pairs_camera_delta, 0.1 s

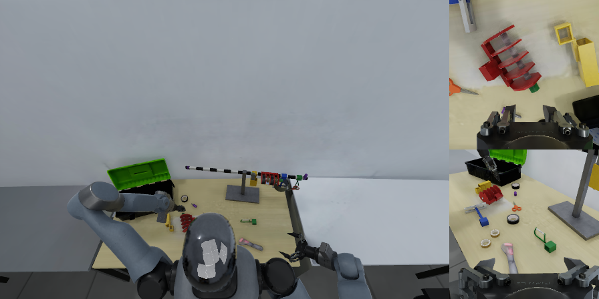R 300 478 960, -65 5 75, 57 -62 54, 103. L -280 393 1216, 20 40 89, -97 -3 23, 43. Camera 1242, -3 -68 -74

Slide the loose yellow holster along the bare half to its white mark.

R: position x=+0 y=+0 z=+0 | L: position x=-11 y=+7 z=-11 rotation rx=+1.8 ry=+6.8 rz=+5.2 grip=+1
